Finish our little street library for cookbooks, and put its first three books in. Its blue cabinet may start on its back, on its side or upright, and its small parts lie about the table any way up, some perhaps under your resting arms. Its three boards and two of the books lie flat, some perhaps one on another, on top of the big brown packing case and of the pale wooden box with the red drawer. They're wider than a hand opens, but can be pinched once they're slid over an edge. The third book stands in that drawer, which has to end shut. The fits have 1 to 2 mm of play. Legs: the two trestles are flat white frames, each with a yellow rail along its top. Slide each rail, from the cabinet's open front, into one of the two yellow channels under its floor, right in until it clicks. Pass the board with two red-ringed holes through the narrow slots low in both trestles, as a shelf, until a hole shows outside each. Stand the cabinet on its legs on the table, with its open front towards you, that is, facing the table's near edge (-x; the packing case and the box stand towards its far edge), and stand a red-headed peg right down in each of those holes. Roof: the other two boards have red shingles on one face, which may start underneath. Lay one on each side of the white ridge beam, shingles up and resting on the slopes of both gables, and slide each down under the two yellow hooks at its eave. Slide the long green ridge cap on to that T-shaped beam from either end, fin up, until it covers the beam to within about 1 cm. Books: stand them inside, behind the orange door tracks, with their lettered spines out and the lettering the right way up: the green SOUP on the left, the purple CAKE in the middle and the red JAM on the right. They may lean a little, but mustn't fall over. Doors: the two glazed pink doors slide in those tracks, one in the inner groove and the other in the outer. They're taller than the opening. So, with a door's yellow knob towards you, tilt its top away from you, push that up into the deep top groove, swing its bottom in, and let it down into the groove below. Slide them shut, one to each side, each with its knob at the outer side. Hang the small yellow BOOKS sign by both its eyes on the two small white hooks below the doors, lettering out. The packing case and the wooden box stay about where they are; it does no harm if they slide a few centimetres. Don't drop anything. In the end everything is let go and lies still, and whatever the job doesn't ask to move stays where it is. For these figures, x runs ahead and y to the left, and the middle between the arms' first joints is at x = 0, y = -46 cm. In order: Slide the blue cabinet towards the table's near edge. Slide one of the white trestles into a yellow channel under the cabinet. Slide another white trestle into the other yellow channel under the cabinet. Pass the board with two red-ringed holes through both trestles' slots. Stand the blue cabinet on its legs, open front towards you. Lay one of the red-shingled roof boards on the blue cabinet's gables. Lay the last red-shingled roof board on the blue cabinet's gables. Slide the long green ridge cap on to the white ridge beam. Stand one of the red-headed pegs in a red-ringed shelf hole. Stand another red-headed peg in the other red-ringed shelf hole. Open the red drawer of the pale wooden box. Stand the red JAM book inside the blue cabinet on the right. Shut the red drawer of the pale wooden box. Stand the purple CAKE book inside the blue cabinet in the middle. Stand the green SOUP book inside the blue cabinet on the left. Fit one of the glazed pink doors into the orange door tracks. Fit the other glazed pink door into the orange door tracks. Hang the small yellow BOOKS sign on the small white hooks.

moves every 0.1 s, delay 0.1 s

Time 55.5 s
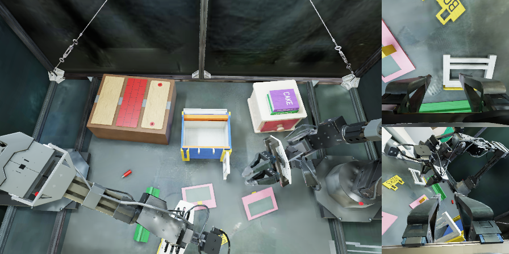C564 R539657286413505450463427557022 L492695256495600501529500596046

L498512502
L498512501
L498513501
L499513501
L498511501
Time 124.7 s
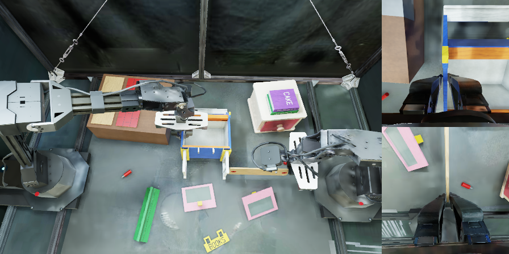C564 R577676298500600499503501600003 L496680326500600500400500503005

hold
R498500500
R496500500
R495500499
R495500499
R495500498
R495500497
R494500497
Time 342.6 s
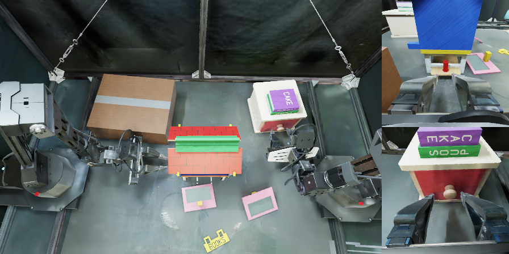C564 R579685337490534593599501510045 L483689307596530500499501600021

R504503505
R504502503
R503501501
R504501501
R504501501
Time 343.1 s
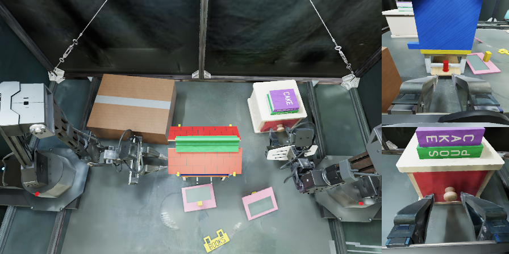C564 R579686338490534593599500511045 L483689307596530500499501600021

R504501501
R504501501
R504501501
R504501501
R504501501
R503501501
R503501501
R502501501
R502501501
hold
R502500500
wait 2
R501500500500500500460
R501500500500500500460
R501500500500500500469
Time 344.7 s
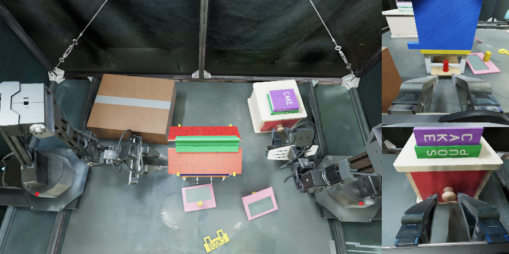C564 R580686339491534593600500510027 L483689307596530500499501600021

R499500500500500500480
R500500500500500500479
R499500500500500500479
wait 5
R500500491
R501500483
R503500477
R503501475
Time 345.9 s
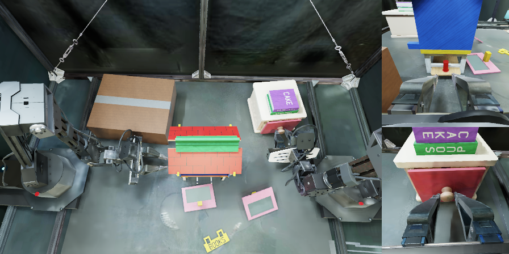C564 R580686335491534593600500510022 L483689307596530500499501600021

R503500475
R503500476
R503500476
R503500476
R504501475
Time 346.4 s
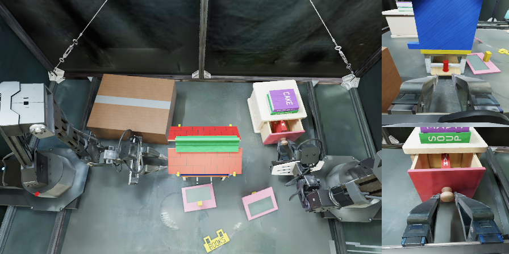C564 R581686325491534594600500510022 L483689307596530500499501600021

R503501476
R502500483
R502500486
R502500486
R502500486
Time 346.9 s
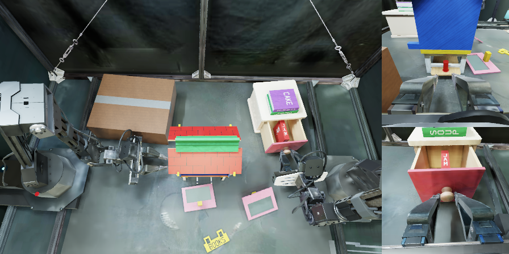C564 R582686317491534594600500510022 L483689307596530500499501600021

R501500488
R501500490
R501500490
R501500490
R502500490
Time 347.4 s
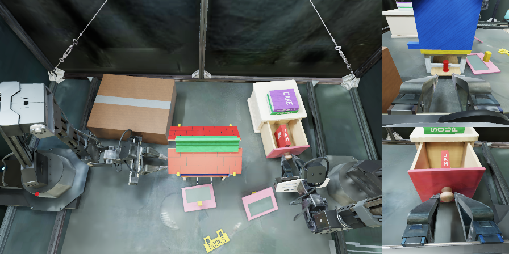C564 R583686313491534594600500510022 L483689307596530500499501600021

R501500493
R500500495
R499500496
R499500496499499500525
R499500497499499500525
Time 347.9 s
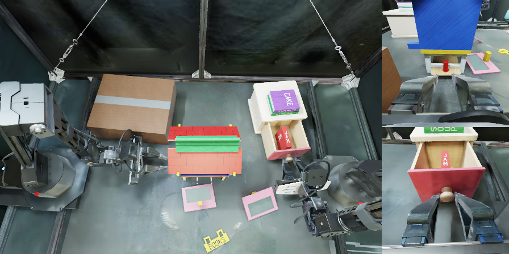C564 R583686312492534594600500509025 L483689307596530500499501600021

R499500497499499500521
R498500498
R498500498
R498500498
R498500498
R498500498
R498500498
R498500499
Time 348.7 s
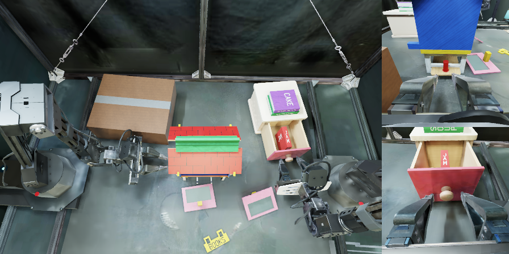C564 R583686311491534594600499509046 L483689307596530500499501600021

hold
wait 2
R501496487
R503491474
R504484464499501501500
R505479462498503501500
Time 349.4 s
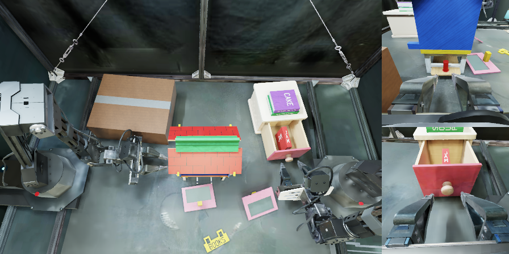C564 R583684304491535593599500510046 L483689307596530500499501600021

R506469459495506499500
R508462456492508497500
R508451459485508493500
R506444463480508489500
R495446484476506488500
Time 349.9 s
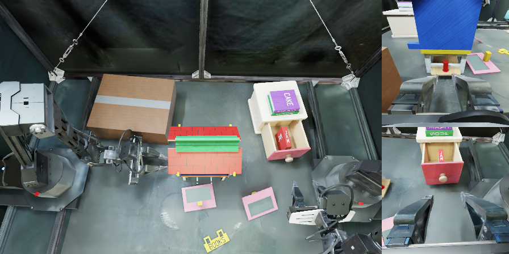C564 R585669287501547588600494502046 L483689307596530500499501600021

R486452503474505488500
R477468525477504494500
R472481537480503499500
R471496546485501503500
R471505551489500504500
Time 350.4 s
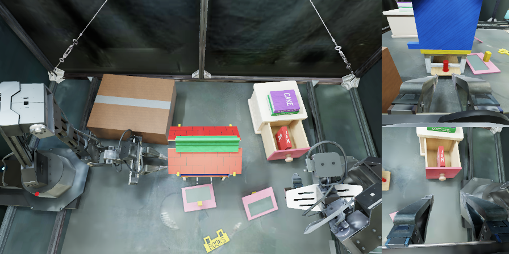C564 R578654295512575564598481504046 L483689307596530500499501600021

R476516555493499505500
R481524558494498505500
R488517538497498504500
R495508519
R498502504
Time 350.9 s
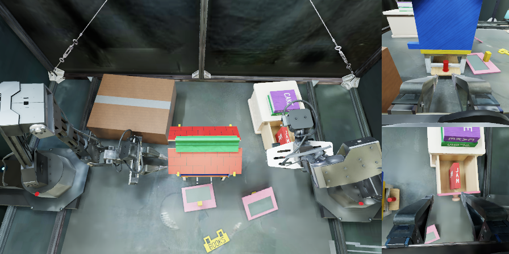C564 R572661313507582557599487508046 L483689307596530500499501600021

R499501503
R499501503
R499501502
R499501502
R499501502
R499501502
R499501502
R499501502
R500501502
hold
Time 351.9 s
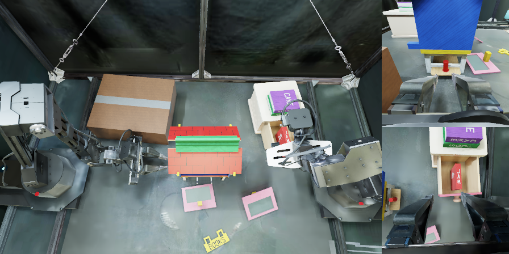C564 R571661314506582557599487508046 L483689307595530500499501600021

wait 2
R492488504501499501500
R484476506502497502500
R471461512504494506500
R463453517506491509500
R457448525510489511500
